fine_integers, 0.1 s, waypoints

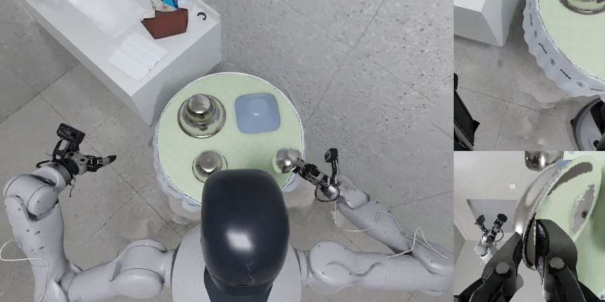R 359 -233 79, 62 78 2, 1 2 -100, 8. L 355 434 264, 72 -33 -61, -42 -91 -1, 121. Camera 43 14 1142, 32 1 -95, 0 -100 -1
35950,-23327,7924,-14869,5238,-5264,833,35514,43395,26416,26030,-5717,12837,12060

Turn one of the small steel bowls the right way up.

36254,-22876,8623,-14738,5129,-5364,0,35514,43394,26416,26030,-5717,12837,12060
